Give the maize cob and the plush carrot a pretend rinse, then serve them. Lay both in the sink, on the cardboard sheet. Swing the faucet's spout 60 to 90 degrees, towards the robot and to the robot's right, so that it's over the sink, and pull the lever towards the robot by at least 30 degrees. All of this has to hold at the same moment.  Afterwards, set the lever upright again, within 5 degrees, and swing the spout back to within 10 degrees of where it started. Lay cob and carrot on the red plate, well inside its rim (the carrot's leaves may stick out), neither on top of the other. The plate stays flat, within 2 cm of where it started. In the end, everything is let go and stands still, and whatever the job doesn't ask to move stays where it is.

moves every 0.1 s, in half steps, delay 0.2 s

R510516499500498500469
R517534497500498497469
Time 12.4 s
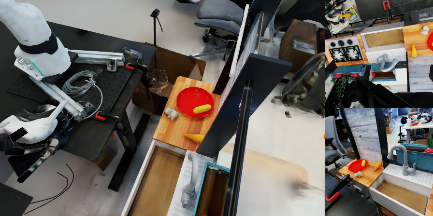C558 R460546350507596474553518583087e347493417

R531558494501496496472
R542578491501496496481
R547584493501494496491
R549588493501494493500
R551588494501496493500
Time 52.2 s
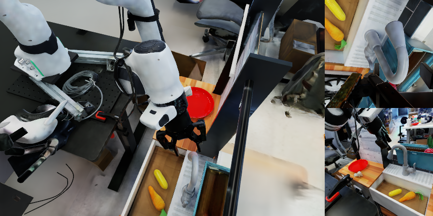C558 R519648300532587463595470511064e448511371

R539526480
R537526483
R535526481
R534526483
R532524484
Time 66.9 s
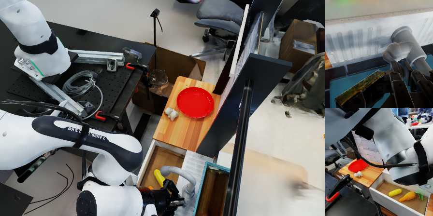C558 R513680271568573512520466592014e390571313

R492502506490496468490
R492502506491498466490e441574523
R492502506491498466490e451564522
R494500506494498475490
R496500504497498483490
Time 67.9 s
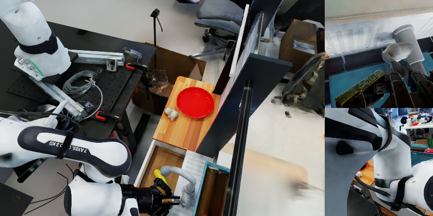C558 R511681272582557508512470595014e380581316

R500496503499498493490
R501496501501498499490
R503494500503498506490
R508492497509498520490
R513488496514498534490
R517488494519498547490e620362475
R520486494520496554490e641354485
R521488493519496558490
R523490491517496556490
R517492494514496542490
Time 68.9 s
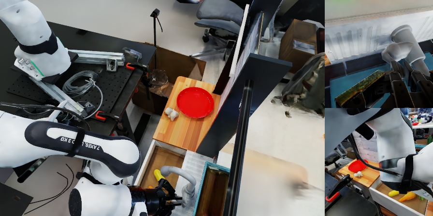C558 R513680271568572513520464591014e392567313

R517494494513496538490
R517496494514496537490
R517498494513496532490
R517498494513496532490
R517498494514496531490
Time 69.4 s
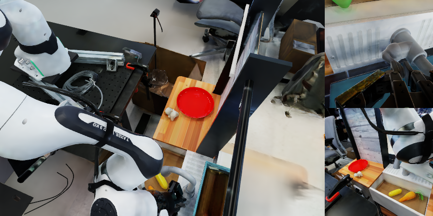C558 R516679270548585520529463589014e410556316

R513500496511498523490
R510500496507498516490
R508500497504498507490
R507500499
R506500497
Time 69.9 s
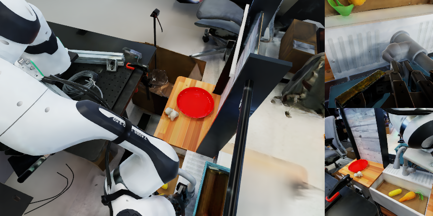C558 R517679269538590524533463587014e418555319

R506500497
R506500497
R506500497
R504500499
R504500499
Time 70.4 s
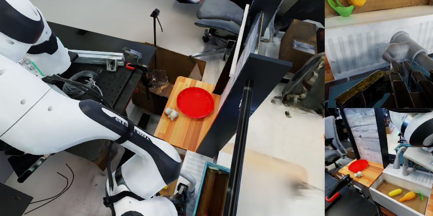C558 R517679269536590525533463587014e419555319

R504500499
R504500499
R504500499
R504500499500500497525
R504500499500500497525
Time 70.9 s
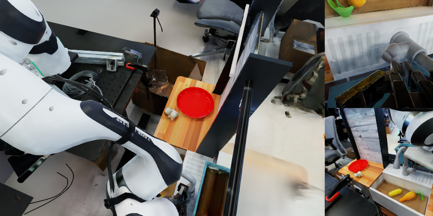C558 R517679269535590525533463587014e420556319

R504500499500500497523
R501504504500498500515
R501508510500498500506
R501508510
R492492503499498499500
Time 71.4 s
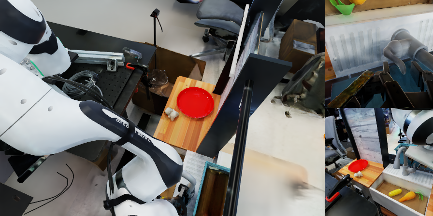C558 R517678269536590525533462586038e419556319

R482474496497496497500
R460442486494496494500
R440412481491494492500
R421386478489494492500
R409370481487494493500
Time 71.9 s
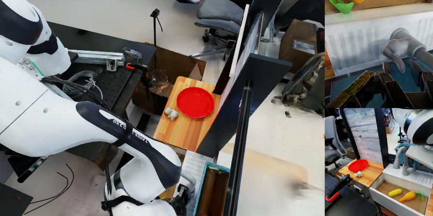C558 R516675267539589525531461587038e416553318

R407366506484492493500
R408368533484492493500
R428394573486492494526
R446420601487494496526
R460444612489494497523
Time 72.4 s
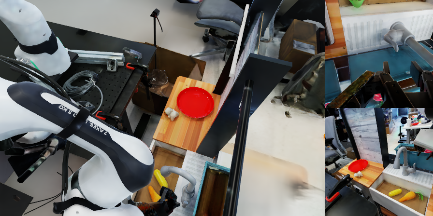C558 R505653263546586521525465590041e402537318

R477464618489496500514
R487474613490498501506
R492480602492500503500
R498498576493502504500
R499512550494504506500
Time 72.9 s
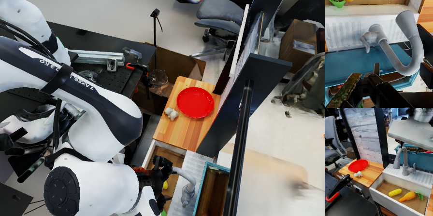C558 R506646281548585520520467592064e396524321

R500522528496506504500
R500526517496506504500
R501526510496506504500
R500522506494506503500
R503522503494508503500
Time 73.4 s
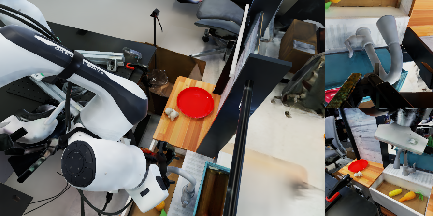C558 R508649289548586520519467593064e399523322

R503520500494508503500
R503522500496506504500
R504522499497506503500
R504520496497506503500
R503516491496506501500
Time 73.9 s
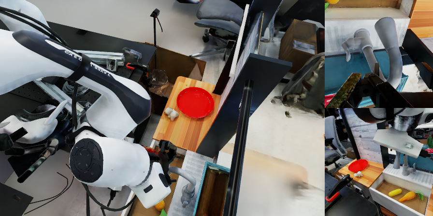C558 R509652291547586520519467593064e400524322

R501512490496506501500
R500508489494506503500e518494507
R500506489494506503500e517492508
R500504489494506503500
R499502490494506503500
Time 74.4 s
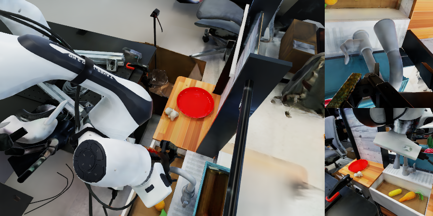C558 R509654291547586520520467592064e401525321

R496502493496504501500
R496498496
R494496497
R494494500
R494494500
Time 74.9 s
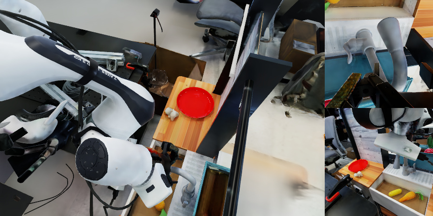C558 R510654289548586517522469593064e403525322

R496496504
R494498506
R496502507
R496502507
R496502504
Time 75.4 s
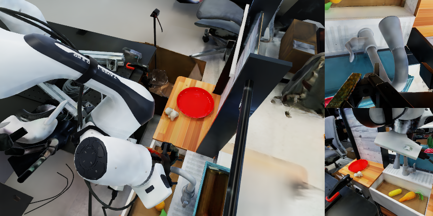C558 R510654289548586517522470593064e403525322

hold
hold
hold
hold
R500498500500500500460
R500498500500500500460
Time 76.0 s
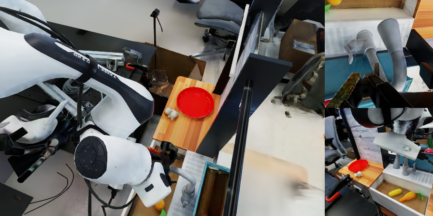C558 R509654290547587517522469593064e403524322

R500500500500500500460
R500500500500500500460
R500500500500500500460
R500500500500500500467
R504500504500510500476
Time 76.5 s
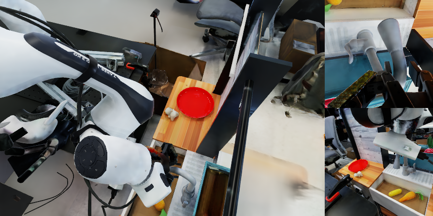C558 R509654289547587517522470593024e403524322

R506500508500518500479
R511500514500532500479
R514500517501542501479
R519500518501550501490
R520500520501552501490
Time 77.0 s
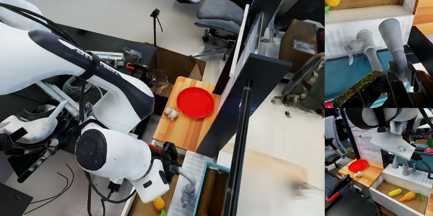C558 R510654291549586512533469589021e406523324

R521500518500552500490
R521500515500552500490
R523500514500552500490
R523500514500552500490
R523500511500552500490
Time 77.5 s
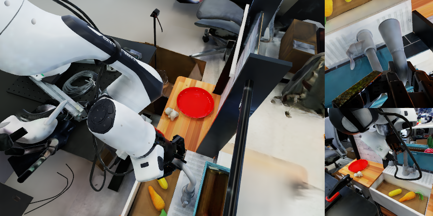C558 R514654294551586496560468573021e416519330

R524500510500552500490
R524500507501550499490
R524500507503550500490
R525500505503552500490
R524500504503550500490
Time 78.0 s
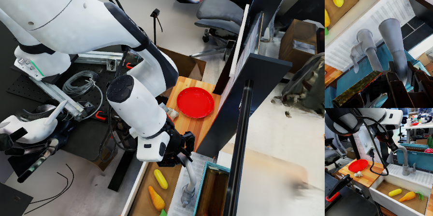C558 R519654296547586480580468550021e430518340

R520500503501538499490
R516500501501534499490
R516500501501534499490
R517500500501534499490
R517500500503534497490
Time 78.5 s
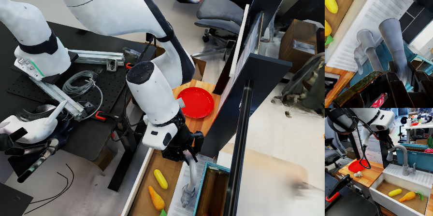C558 R522654296540586468591468527021e444518354

R517500500504534499490
R514502500504524499490e539510561
R510502501503516497490
R506502500503510497490
R504502501503506497490
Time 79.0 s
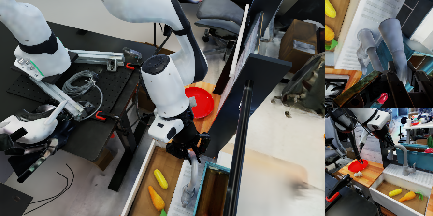C558 R524653296535586462594468514021e451519363

R504502501503504497490
R504502501
R504502501
R504502501
R504502501503504497540
R504502501503504497540
R504502501504504499540
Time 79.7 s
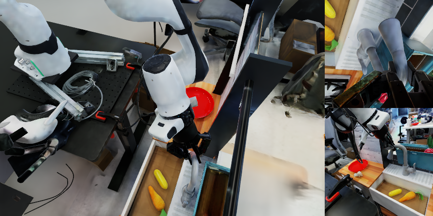C558 R524653296535586462594468513022e452520365

R503508506503500500533
R494500517504494504524
R489488526504490507516
R465472538504486513507
R444458548506480517500
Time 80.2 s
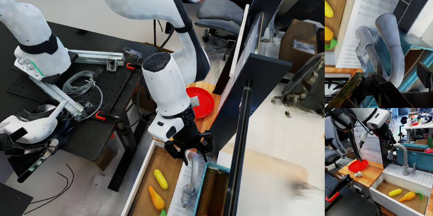C558 R524651295535586462594467511064e450516367

R438460551506480517500
R423478550506478517500
R408500547506478517500
R397520545507476518500
R404542526507474518500
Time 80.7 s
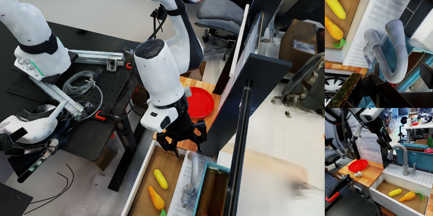C558 R514646302531589467595474517064e446510369

R414554505504472518500
R426562489504470518500
R447572473503470517504
R464584465503472517500
R479596459504472516500
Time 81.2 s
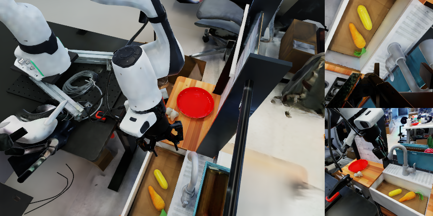C558 R498655301524593473595483527066e441509362

R496578468503478511500
R501582459503478511500
R502588452503478511500
R502596443504476513500
R502580452503480511500
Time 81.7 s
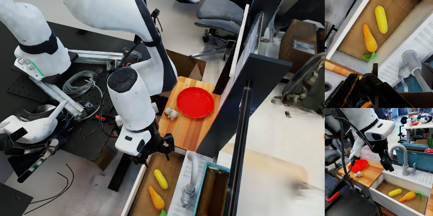C558 R494665297520595477593488534068e443515355

R500586449503478511500
R500592449503478511500
R498602445503476511500
R500586455501480510500
R498592456501480510500
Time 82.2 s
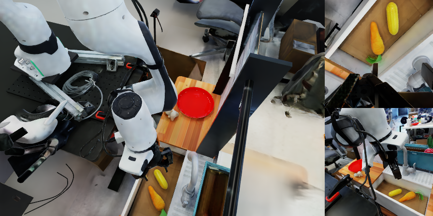C558 R492676289516597481591493541068e446525351

R500598458501480510500
R500606458503480511500
R500590463503482508500
R501590467501484507500e504586467
R503584475501486504500
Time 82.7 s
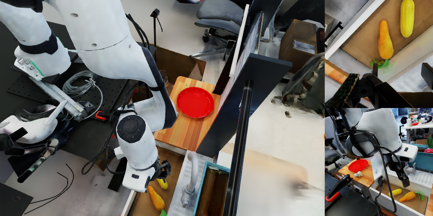C558 R491689282513598483589497546068e448536346

R503582480501488504500
R504576484503490503500
R507570490503492503500
R508558491503492503500
R508552494504494501500
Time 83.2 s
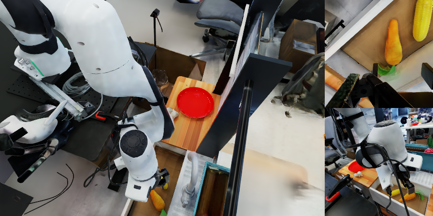C558 R490699279511598483586499550068e449545343

R506548494503494503500
R503546497
R500546497
R500548497
R500542497
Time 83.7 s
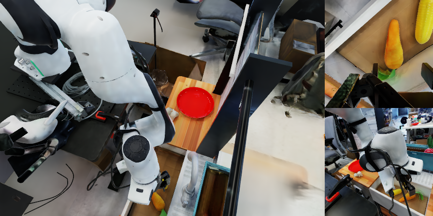C558 R491703278511598483586499551068e450550343

R500536497
R499530499
R499526499
R499524499
R499516499
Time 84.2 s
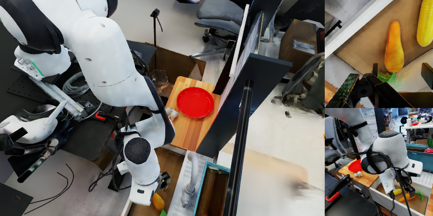C558 R491706278511598484585499552068e450553342

R500510500
hold
hold
R501494501
R500494503
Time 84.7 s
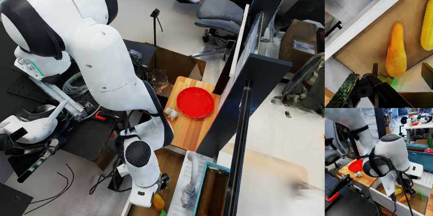C558 R491709278510598484585500553068e449555342

R500496503
R499496504
R499496504
R499496504
R499496504
R499496504
R499496504
R499496504
R499496504
R499496504
R499496504
R500496503
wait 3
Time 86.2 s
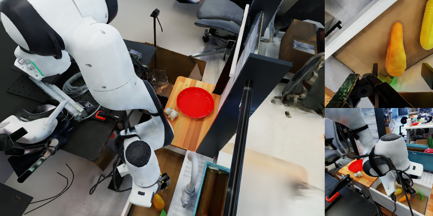C558 R491708278510598484585500553068e449555342

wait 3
R501518496
R504534493
R507550490499498499500
R510562484
R511566480497496497500
R513564479
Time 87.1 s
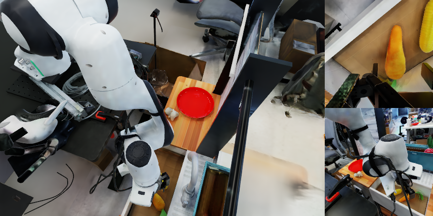C558 R490711279510598486585500553068e449557342

R514556477
R514548477497496497500
R513542476
R511540477
R510540476
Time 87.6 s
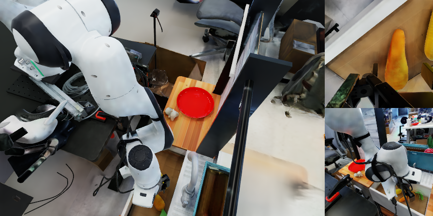C558 R491717279510598485584500554068e449563342

R508538477
R507534479
R504528479
R503524480497498500492
R501520482497498500492
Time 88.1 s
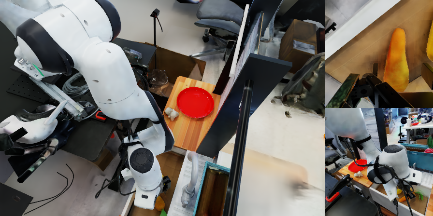C558 R492720278510598486584499554068e449567341

R501518482497498500491
R501518484
R501518484497498500460
R501514490497498500460
R501508493499500499460
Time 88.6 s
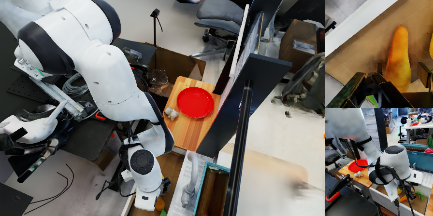C558 R492722276510598485583500555048e449569341

R503502497499500499460
R503496497500500500465
R503496500500500500474
R500496503500500500476
R497498503500500500476
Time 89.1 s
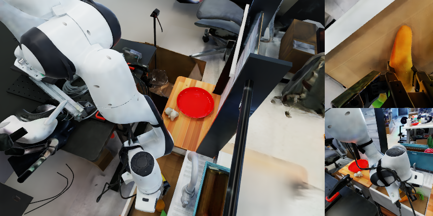C558 R493723275511598484583500555024e448571341

R497498503500500500476
R497498503
R497498503
R497498503
R497498503
R497498503
R497498503
R499498501
R499496501
R500496503
R501496501
R501496501
R501496501
R501496501
R501496501
R501496501
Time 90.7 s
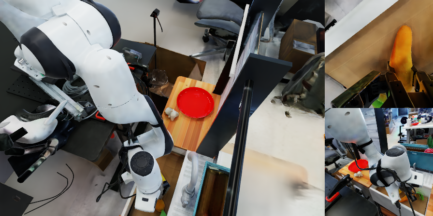C558 R492723276511598484583500555024e448571341

hold
hold
hold
hold
hold
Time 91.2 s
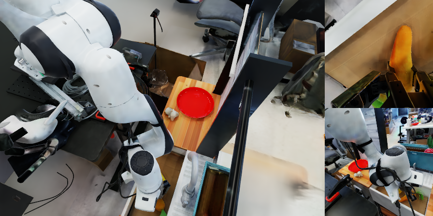C558 R492722276511598484583500555024e449567341

hold
R501482499
R501462499
R500420500
R499382501
R500352514
R500334528
R508344566
R512362602504498504490
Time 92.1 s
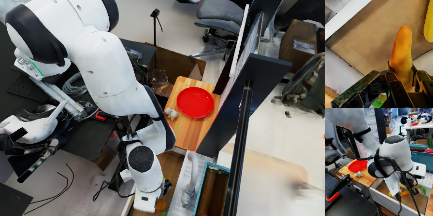C558 R494705274512598482584499555024e449555343

R514404620506498506490
R514438623504502504490
R512464613501504504490
R505480575499506504490
R508486566497508503490
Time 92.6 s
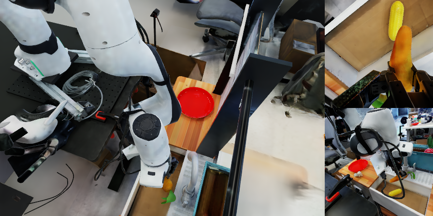C558 R500687295512598486581498558024e452534352

R515488562497508503490
R522486569497508500490
R520488554497506500490
R523486559497506500490
R526486562497508500490
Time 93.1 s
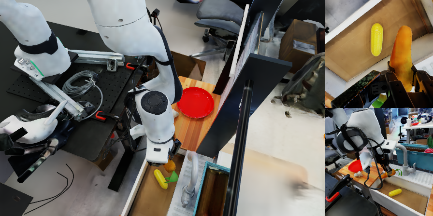C558 R503686308511598486581499558024e455531360

R532486570497508500490
R527486555497508500490
R532488556494506500490
R533488558494506500490
R539488566496508499490
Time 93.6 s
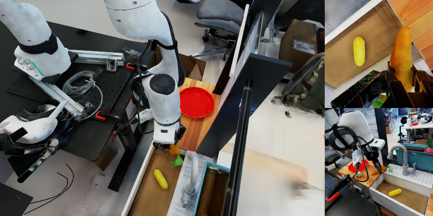C558 R508685322511598487581499558024e458529370

R533488552496508499490
R539488555497508500490
R540488556497506500490
R546488565497506500490e510502572
R537492553500506500490
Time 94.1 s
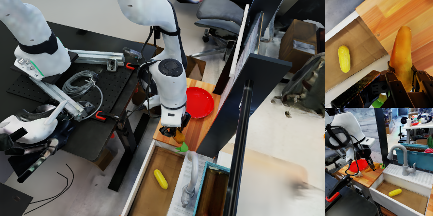C558 R514684334511598485582499558024e461528380

R541492558500506503490
R544492558500506503490
R551492565
R551492553
R556494558
